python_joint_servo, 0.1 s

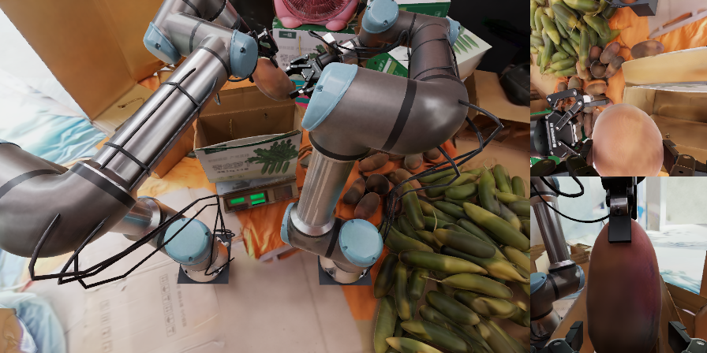R joints 70 -79 93 -41 -42 25, 440 -33 513, -31 90 -30, 95 30 -7, 87. L joints 62 -104 103 -109 -113 -43, 425 28 582, 9 -49 -87, -16 85 -50, 73. Camera -198 5 1128, 47 3 -88, 1 -100 -2
right.servo_j([1.220, -1.370, 1.616, -0.708, -0.736, 0.430])
right.gripper.move(0.087)
left.servo_j([1.080, -1.813, 1.792, -1.897, -1.975, -0.746])
left.gripper.move(0.073)

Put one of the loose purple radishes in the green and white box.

right.servo_j([1.168, -1.341, 1.516, -0.616, -0.783, 0.396])
right.gripper.move(0.088)
left.servo_j([1.080, -1.810, 1.727, -1.841, -1.977, -0.747])
left.gripper.move(0.033)
